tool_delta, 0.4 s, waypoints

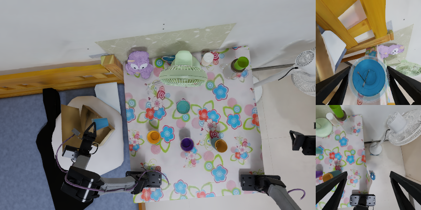R 514 741 -56, 1 87 50, 100 -2 1, 90. L -443 1022 -38, 22 24 94, 43 -89 13, 77. Camera 1057, -7 99 7, 100 7 0

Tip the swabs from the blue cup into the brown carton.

L511489499496502494499
